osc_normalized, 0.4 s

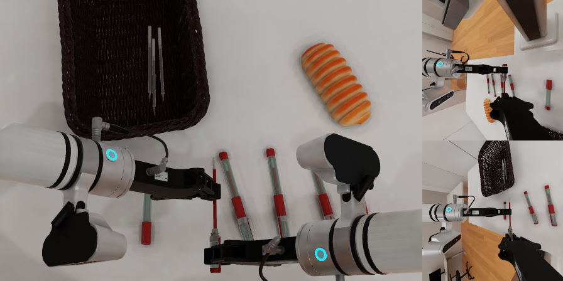R 213 1 139, -1 71 -70, 1 -70 -71, 13. L 293 11 138, 1 -72 -70, -3 70 -72, 3. Camera 150 -2 848, 28 2 -96, 2 -100 -1

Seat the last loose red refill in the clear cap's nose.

[0.000, 0.000, 0.000, 0.000, 0.000, 0.000, 1.00, -0.062, 0.000, 0.003, 0.000, 0.000, 0.000, 1.00]
